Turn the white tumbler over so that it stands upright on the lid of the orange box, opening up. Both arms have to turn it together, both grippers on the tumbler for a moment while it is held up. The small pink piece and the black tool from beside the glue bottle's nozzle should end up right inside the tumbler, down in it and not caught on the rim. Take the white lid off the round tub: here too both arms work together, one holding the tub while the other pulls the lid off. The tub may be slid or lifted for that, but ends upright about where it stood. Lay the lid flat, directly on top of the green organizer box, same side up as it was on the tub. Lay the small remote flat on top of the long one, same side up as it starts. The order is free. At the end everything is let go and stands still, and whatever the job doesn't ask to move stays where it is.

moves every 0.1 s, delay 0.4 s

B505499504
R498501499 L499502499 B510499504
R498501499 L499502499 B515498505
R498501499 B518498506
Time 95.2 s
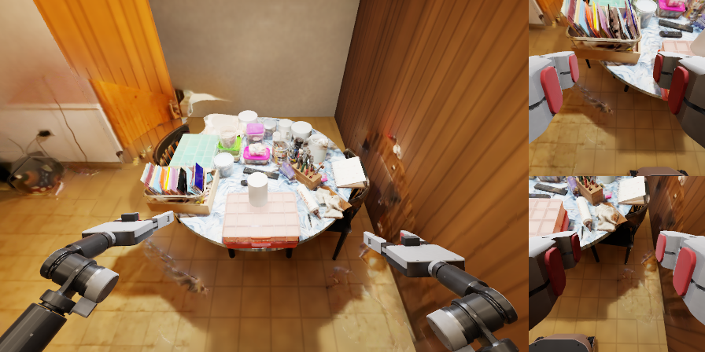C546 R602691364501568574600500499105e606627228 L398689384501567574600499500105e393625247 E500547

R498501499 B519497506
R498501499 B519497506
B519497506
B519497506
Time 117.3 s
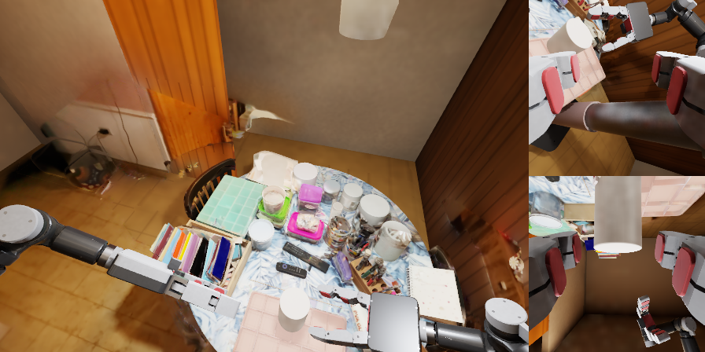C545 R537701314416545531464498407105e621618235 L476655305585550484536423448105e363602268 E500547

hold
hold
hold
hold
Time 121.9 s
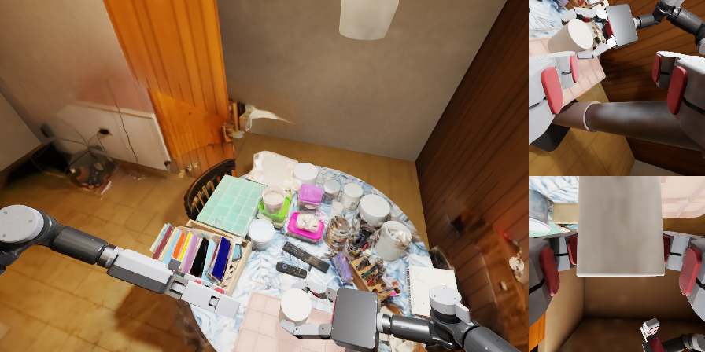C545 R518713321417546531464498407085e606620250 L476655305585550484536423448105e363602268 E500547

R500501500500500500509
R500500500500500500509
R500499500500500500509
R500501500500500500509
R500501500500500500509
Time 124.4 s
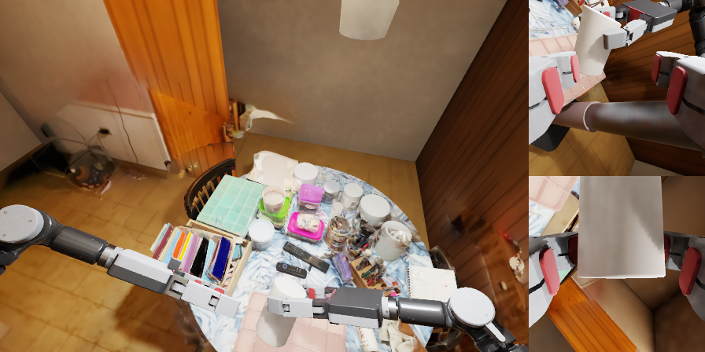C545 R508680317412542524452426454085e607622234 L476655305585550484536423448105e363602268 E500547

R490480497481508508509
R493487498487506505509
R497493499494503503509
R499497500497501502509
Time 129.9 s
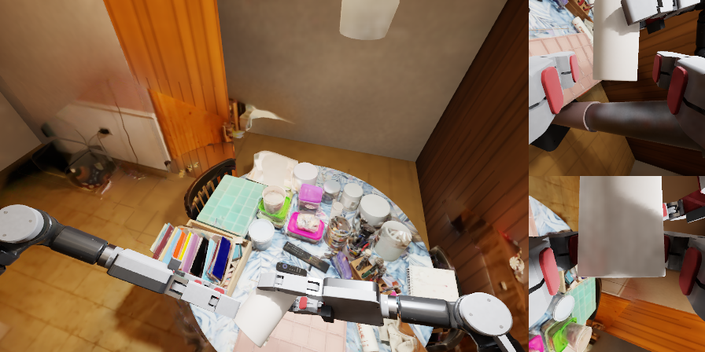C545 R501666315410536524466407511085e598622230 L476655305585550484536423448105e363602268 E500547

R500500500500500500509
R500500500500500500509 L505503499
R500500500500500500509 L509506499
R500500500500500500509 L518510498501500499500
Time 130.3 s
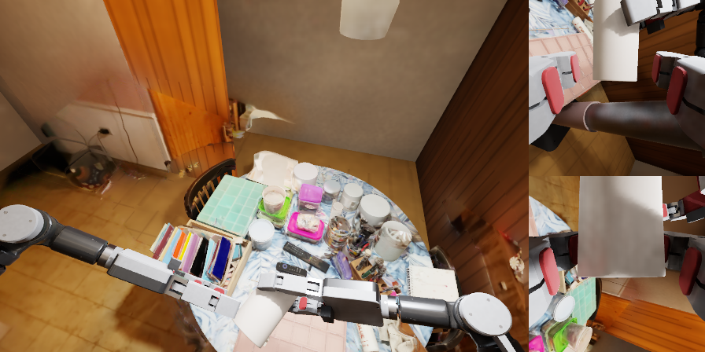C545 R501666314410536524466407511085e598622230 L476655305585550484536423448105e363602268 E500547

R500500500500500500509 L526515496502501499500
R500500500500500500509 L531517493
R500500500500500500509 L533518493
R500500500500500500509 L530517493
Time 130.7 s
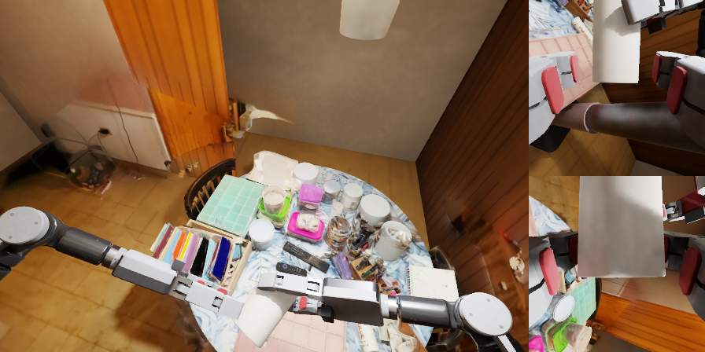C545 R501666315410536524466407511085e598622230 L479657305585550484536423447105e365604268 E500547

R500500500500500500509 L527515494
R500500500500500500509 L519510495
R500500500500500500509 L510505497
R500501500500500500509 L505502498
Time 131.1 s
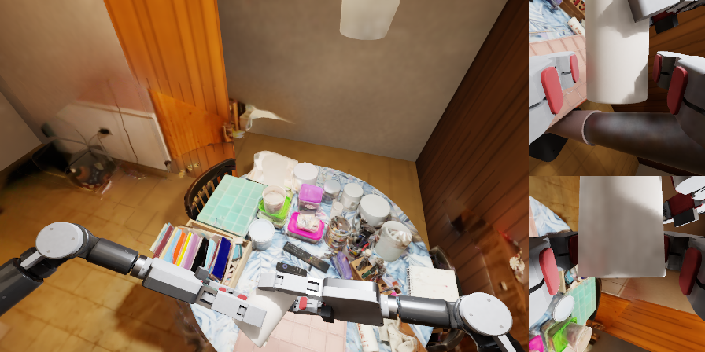C545 R501666315410536524466407510085e598622230 L491665304585550484535424445106e373608268 E500547

R500500500500500500509
R500500500500500500509 L500500500500500499479
R500500500500500500509 L500500500500500499479
R500500500500500500509 L500500499500500500506
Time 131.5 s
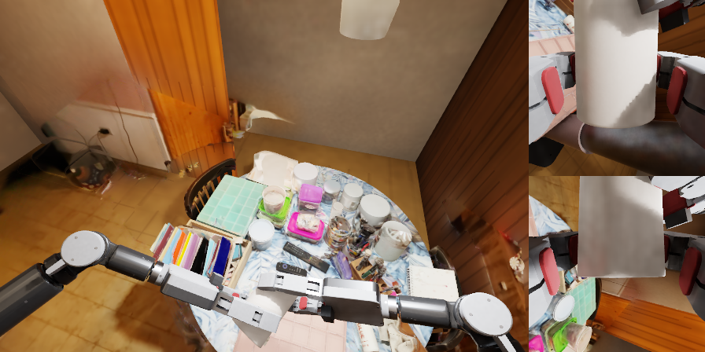C545 R501666315410536524466407511085e598622230 L498668302585550484535424446105e379611268 E500547

R500501500500500500509 L500500500500500500507
R500501500500500500509 L500500500500500500507
R500500500500500500509 L500500500500500500507
R500500500500500500509 L500501500500500500507
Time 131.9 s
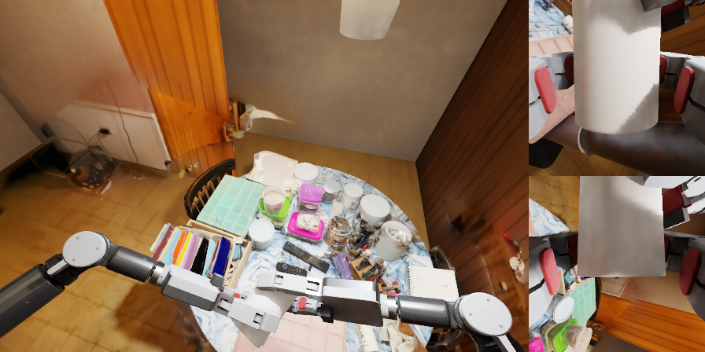C545 R501665314410535524466407511085e597622230 L499668302585549484534423445086e379611268 E500547

R500500500500500500509 L500500500500500500507
R500501500498500502509 L500500500499500501507
R500501500497500503509 L500500500497500503507
R500503500494500505509 L499499499493500506507
R500504500491500508509 L500498500490500508507
R501505501490500509509 L500498500490500509507
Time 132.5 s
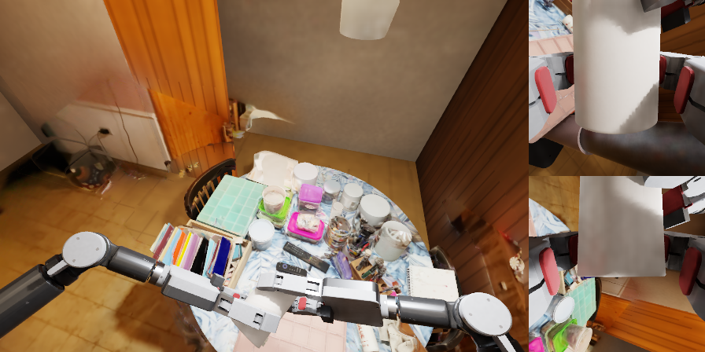C545 R501666314409535524467406512085e598622230 L499669302585550484534423446086e379611269 E500547

R501505502489500510509 L500497500489500510507
R501504502489500511509 L500498501489500510507
R501505501489501510509 L500498501489500510507
R501503502491501508509 L500497501491500508507
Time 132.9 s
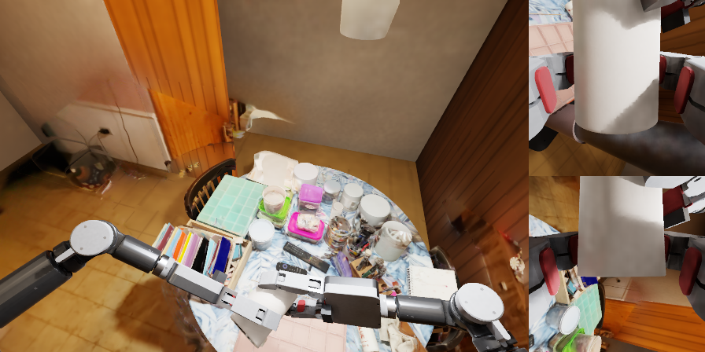C545 R500667314407529521475406522085e600622235 L498668301581555478541421454086e382607275 E500547

R501502502493501506509 L500498501493500507507
R501501502496500504509 L501498501497499504507
R501500503499500501509 L501499501499499501507
R501499503499501500509 L499501500500500500507
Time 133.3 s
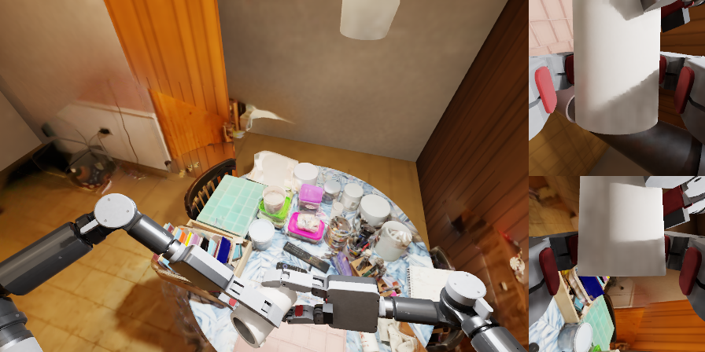C545 R500669314403518517489408538085e602622243 L498668301572561468552421467086e389601285 E500547

R501498502499501501509 L500500500500500500507
R501498502500501501509 L500500500500500500507
R501499502500501501509 L500500500500500500507
R500499501500500500509 L499501500500500501507
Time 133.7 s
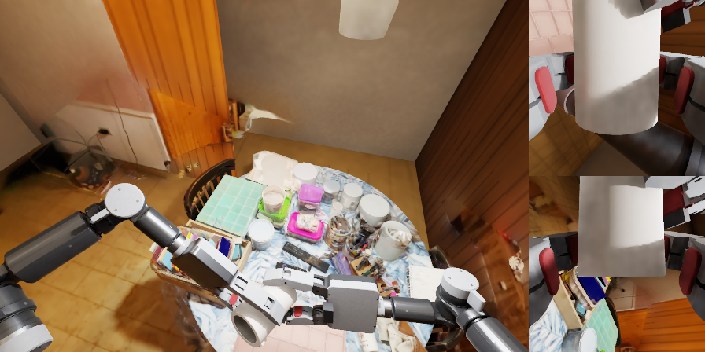C545 R500669314402515515492409541085e602621248 L498667301569563465556423471086e393598288 E500547

R500499501500500500509 L500500500500500501507
R501500501499500501509 L500500500499500500507
R500500501500500500509 L499500500499500500507
R500500501500500500509 L500500500500500500507
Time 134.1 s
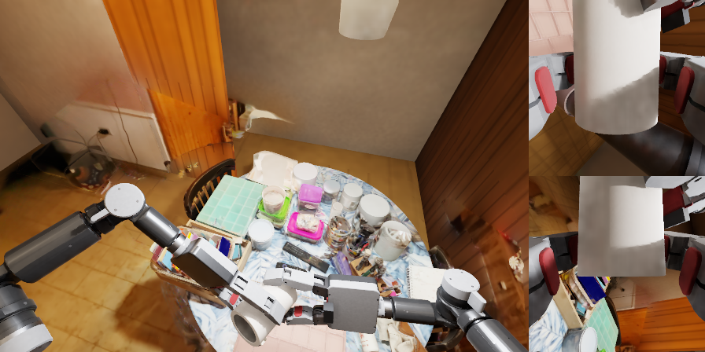C545 R500669314402515516493409541085e602621247 L498667301569563466556423471086e393598288 E500547

R500500500500500500509 L500500500500500500507
R500500500500500500509 L499501500500500500507
R500500500500500500509 L500500500500500500507
R500500500500500500509 L500500500500500501507
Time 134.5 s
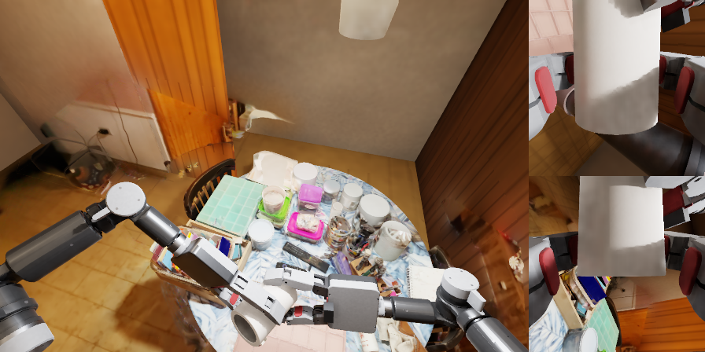C545 R500669314402515516493410542085e602621248 L498667301569563465556422471086e393597288 E500547

R500500500500500500533 L500500500500500500507
R500500500500500500533 L500500500500500500507
R500500500500500500509 L500500500500500500507
L500500500500500500507
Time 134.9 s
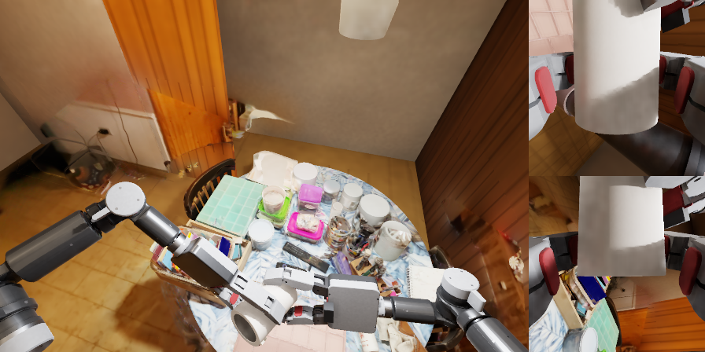C545 R500669314402515516493410542085e602621248 L498667301569563465556422471086e393597288 E500547

L500500500501500500507
L500500500500500500507
R500500500 L500500500500500500507
R501500499 L500500501500500500507
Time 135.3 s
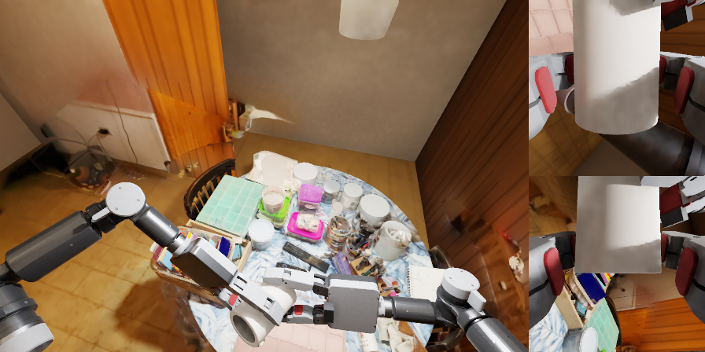C545 R500669314402515516493410542106e602621248 L498668301569563465557423472086e393597288 E500547

R514498497 L500500500500500500507
R526496495 L500501500500500500507
R542497493500500498500 L500500500500500500507
R555497489500499497500 L500500500500500500507
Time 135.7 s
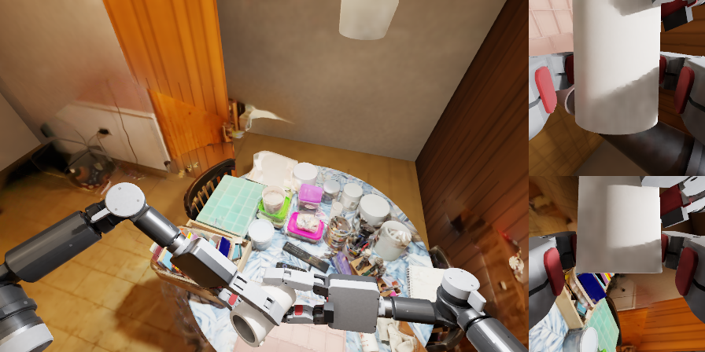C545 R501669314402515516493410542106e603621247 L497668301569564465557423472086e393598288 E500547

R555507487500498490500 L500501501500499500507
R550516485500498484500 L501501502500498500507
R544525482501496478500 L503504507499494501507
R539531481501494474500 L505507512497490502507
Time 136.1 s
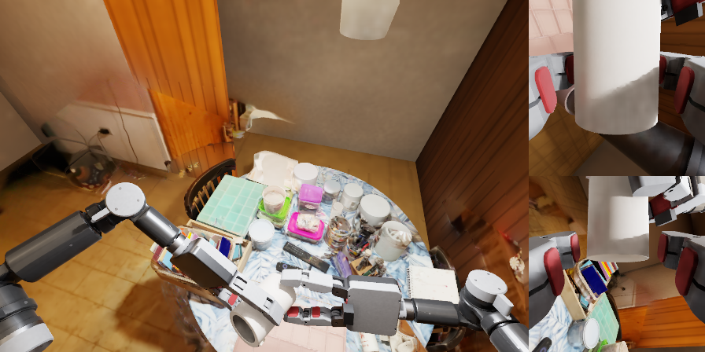C545 R514667312403516516492410542106e609620244 L497668301569564465557423472086e393598288 E500547

R536530481501494473500 L507510517496486503507
R536532479500494472500 L508512521495482504507
R535532479500494472500 L509513522496481504507
R536534481500495472500 L509514522496481503507
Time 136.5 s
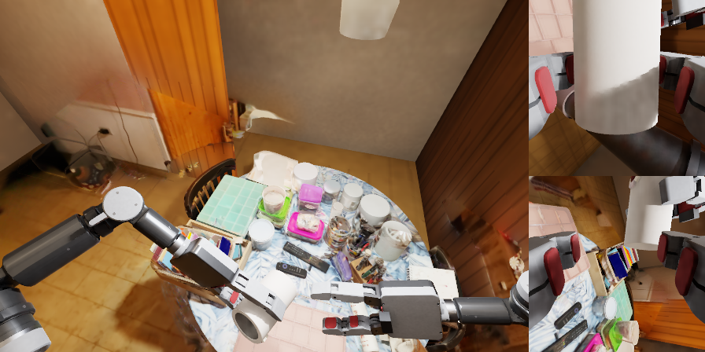C545 R535675305410541511466415541106e621617237 L499669304571564469559423476086e392599286 E500547

R535532481501494473500 L509514522495481503507
R534531480500494473500e481510502 L509514523495481504507
R533531481500493472500e474513503 L510513522495481504507
R530532481500494474500 L510513521495481503507
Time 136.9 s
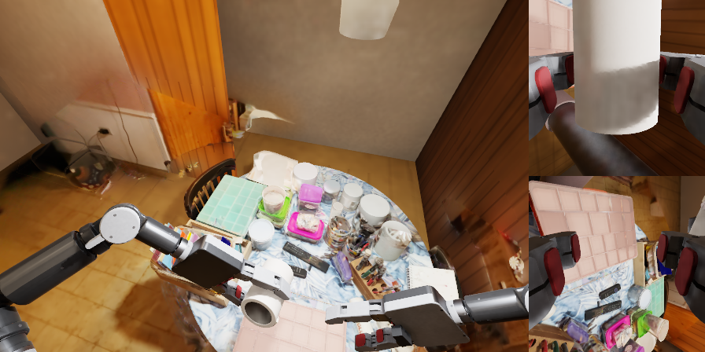C545 R552690297435576505430438537106e624616233 L502673314574566485567425500086e390604281 E500547

R527535483500495477500 L511512522496481503507
R524539483499495480500 L511513521495482504507
R516545489500497486500 L513512522495482503507
R509550493500498492500e484503491 L512512523496481503507
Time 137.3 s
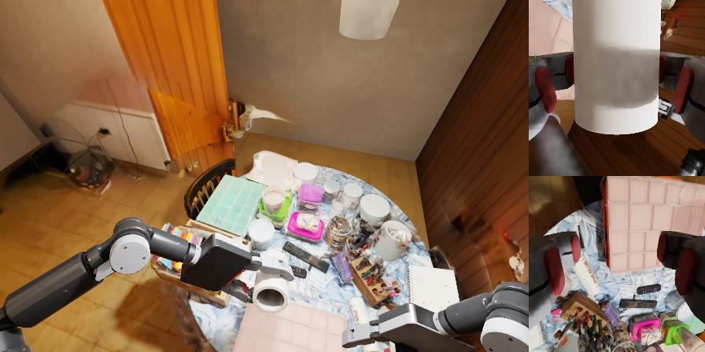C545 R569704289473596502408474529106e618620233 L506679325572569502567430526086e394610275 E500547

R505544495499499497500e486502493 L512512522496481504507
R500537497 L511512523495481504507e539497491
R501523499 L512511521495482503507
R501511499 L510510518496484503507
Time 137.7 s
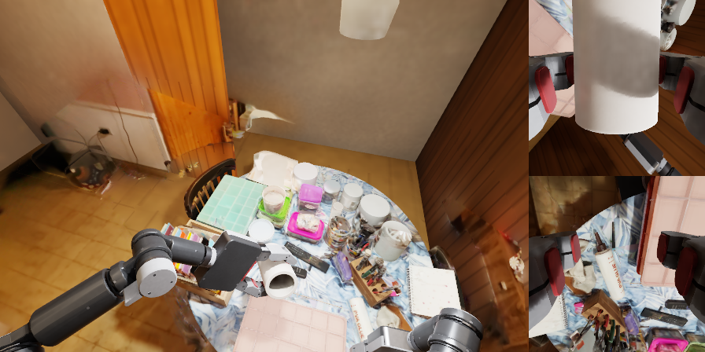C545 R577722284498600501403498524106e612622233 L510685335565574518559436550086e404613270 E500547

R500504500 L507507512497489502507
L505504507498494501507e505493509
L503501505500497501507e498496508
L500500502501500501507
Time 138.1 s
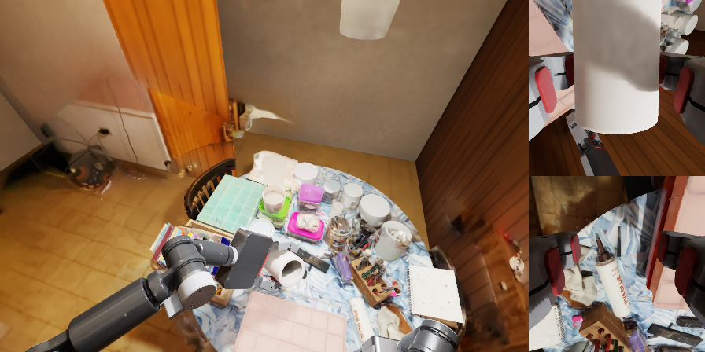C545 R579736283500600501403500523106e609622231 L514690345554579529545443569086e419612268 E500547

L500500500500500500507
L500500500500500500507
L500500500500500500507
L500500500500500500507
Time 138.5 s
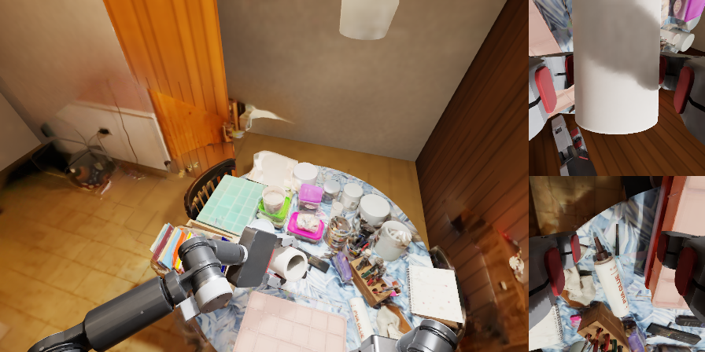C545 R578736284500600501403500523106e608622232 L516691348550580532539446575086e423609269 E500547

R500502499500502500460 L500500500500500500507
R500504499500503500460 L500500500500500500507
R499507497500505500469 L500500500500500500507
R498510495500507499478 L500500500500500500507
R498510495500507499514 L500500500500500500507
R498510495500507500500 L500500500500500500507
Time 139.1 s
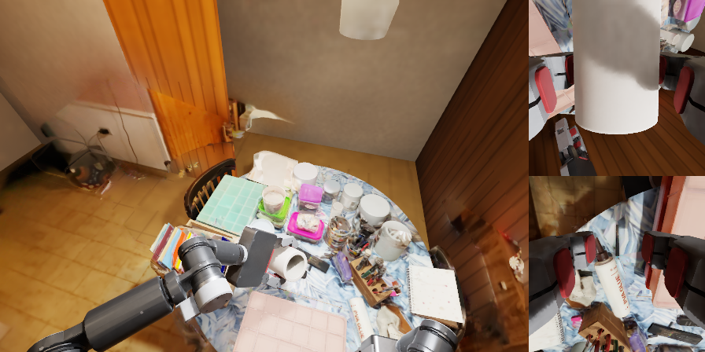C545 R578737284500600501403500525062e608622231 L515691348550580533539446575086e423609269 E500547

R499513495500507500500 L500500500500500500507
R499515496500506500507 L500500500500500500507
R499522497500503500500 L501500500500500500507
R500528498 L500500500500500500507
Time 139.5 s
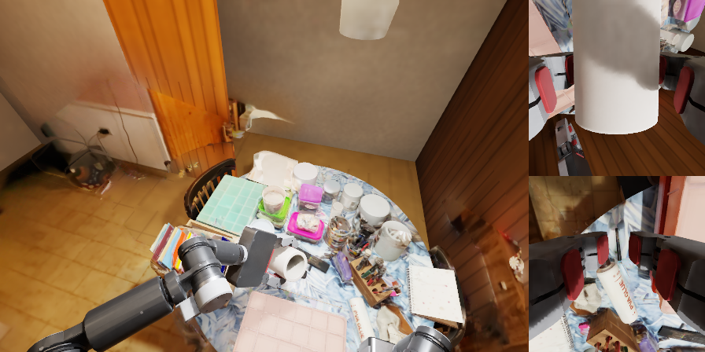C545 R578741282501600501406500534031e605623230 L516691348550580533539446574086e423609269 E500547

R501531500 L500500500500500500507
R501531500500501500506e487501511 L500500500500500500507
R501529500e486501511 L500500500500500500507
R501526498 L500500500500500500507
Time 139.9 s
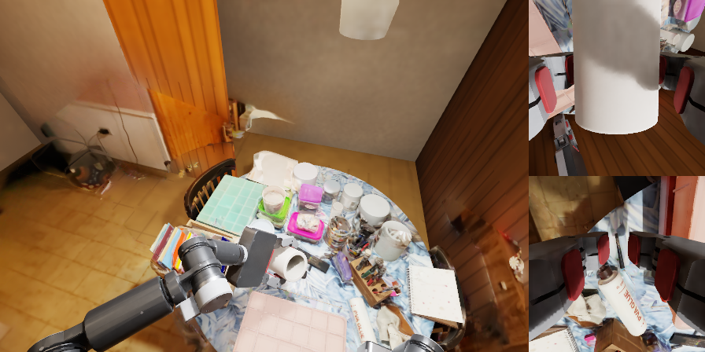C545 R577749280500600501409500540030e603623230 L516691348550580532539446575086e423609269 E500547

R500517501500500500506 L500500500500500500507
R501511499500500500505 L500500500500500500507
R500505500 L500501500500500500507
L500500500500500500507
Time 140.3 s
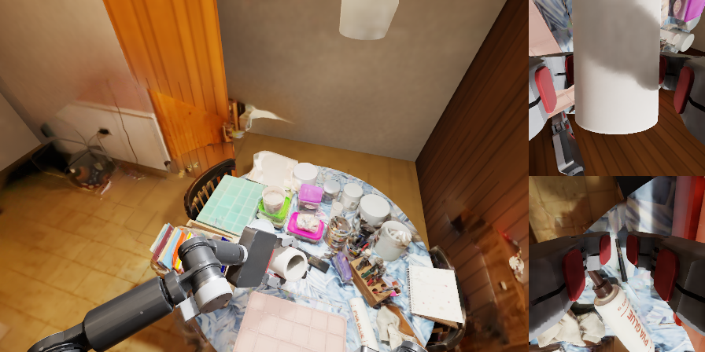C545 R577762280500600501409500541031e599623235 L516691348550580532539446575086e423609269 E500547

R499501500500500500507 L500500500500500500507
L500500500500500500507
L500500500500500500507
R500500501500500500509 L500500500500500500507
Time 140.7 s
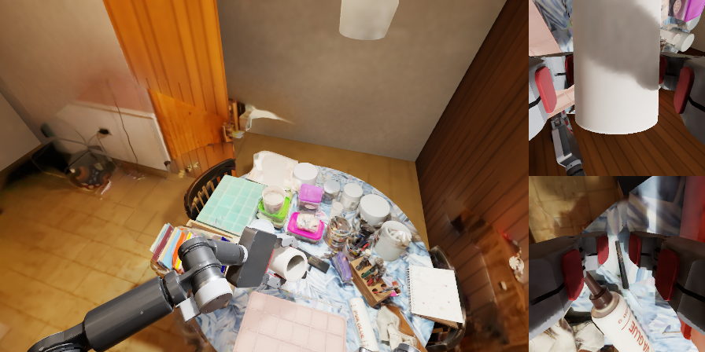C545 R578766280500600501409500541035e598623238 L516691348550580532539446575086e423609269 E500547

L500500500500500500507
L500500500500500500507
L500500500500500500507
R500500500500500500506 L500500500500500500507
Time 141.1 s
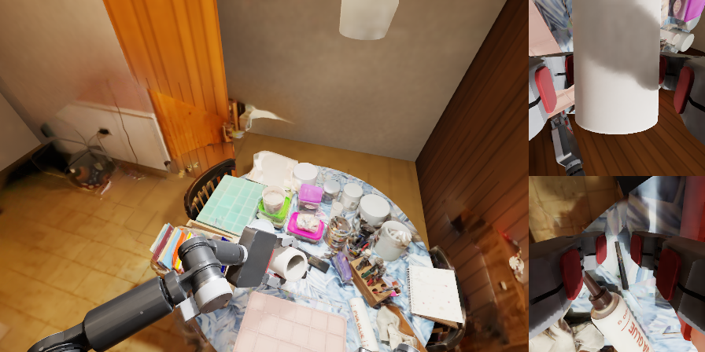C545 R578766280500600501409500541037e597623238 L516691348550580533539446575086e423609269 E500547

L500500500500500500507
L500501500500500500507
R500500500500500500508 L500500500500500500507
L500500500500500500507
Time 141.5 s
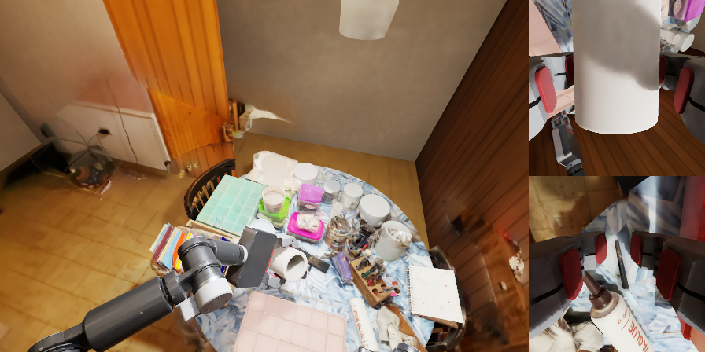C545 R578766281500600501409500541035e597623239 L516691348550580533539446575086e423609269 E500547

L501500500500500500507
L500500500500500500507
R500500500500500500506 L500500500500500500507
L500500500500500500507
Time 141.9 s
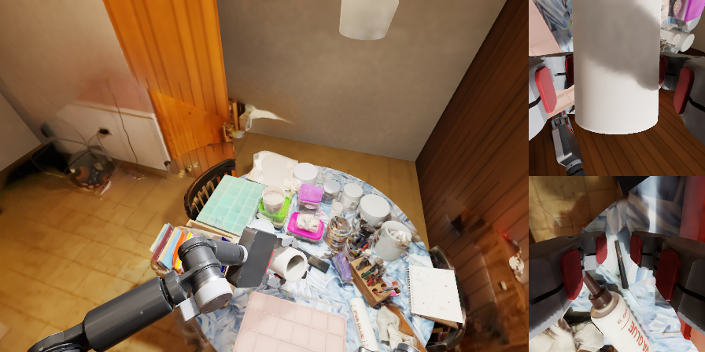C545 R578766281500600501409500541033e597623239 L516691348550580532539446575086e423609269 E500547

L500500500500500500507
R501500500500500500506 L500500500500500500507
L500500500500500500507
L500500500500500500507
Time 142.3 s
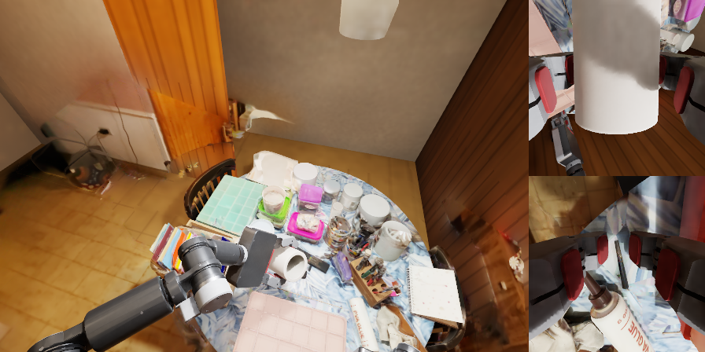C545 R578766281500600501409500541031e597623239 L516691348550580533539446575086e423609269 E500547

L500500500500500500507
R500500500500500500507 L500500500500500500507
L500500500500500500507
L500500500500500500507
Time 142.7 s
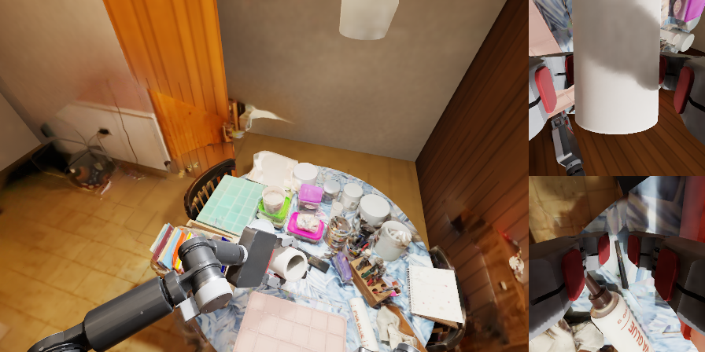C545 R578766281500600501409500541030e597623239 L516691348550580533539446575086e423609269 E500547

R500500500500500500507 L500500500500500500507
R500500500500500500505 L500500500500500500507
L500500500500500500507
L500500500500500500507
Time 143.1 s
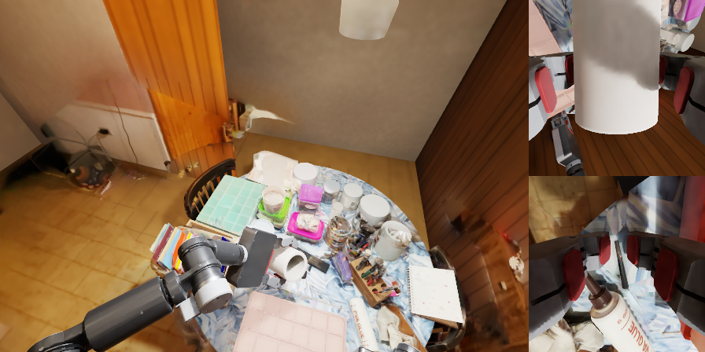C545 R578766281500600501409500541032e597623239 L516691348550580533539446575086e423609269 E500547

R500500499500500500506 L500500500500500500507
L500500500500500500507
L500501500500500500507
R500500500500500500507 L500500500500500500507
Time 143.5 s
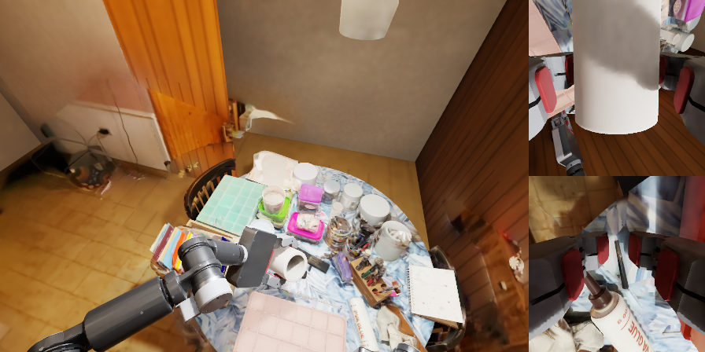C545 R578766281500600501409500541035e597623239 L516691348550580533539446575086e423609269 E500547

R500500500500500500505 L500500500500500500507
L500500500500500500507
L500500500500500500507
R500500500500500500509 L500500500500500500507
